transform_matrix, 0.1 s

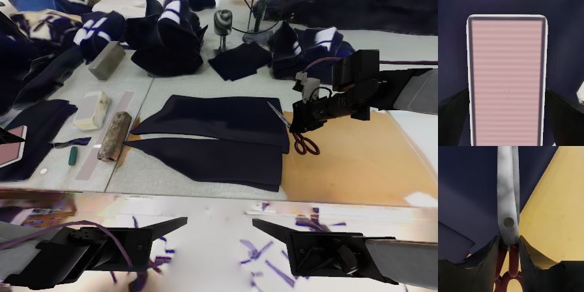R 373 -273 68, 43 24 -87, 43 -90 -3, 23. L 302 807 52, 57 30 -76, 50 -87 3, 84. Camera 104 1 451, 44 1 -90, 2 -100 -1
right matrix: 0.792 0.433 0.430 0.373 0.363 -0.901 0.238 -0.273 0.490 -0.032 -0.871 0.068; gripper: 0.023
left matrix: 0.650 0.499 0.573 0.302 0.396 -0.866 0.305 0.807 0.649 0.029 -0.760 0.052; gripper: 0.084

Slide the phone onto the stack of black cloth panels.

right matrix: 0.642 0.645 0.413 0.356 0.532 -0.764 0.366 -0.221 0.551 -0.015 -0.834 0.095; gripper: 0.000
left matrix: 0.632 0.473 0.614 0.310 0.350 -0.881 0.319 0.815 0.692 0.013 -0.722 0.045; gripper: 0.070
